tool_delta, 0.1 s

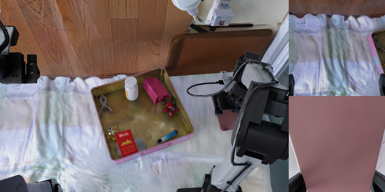R 290 763 408, 0 100 4, 100 0 7, 74. L -322 499 374, -5 88 47, 100 2 6, 98. Camera 823, 0 85 53, 100 0 0

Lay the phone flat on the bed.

R487498527502494502490 L500500500
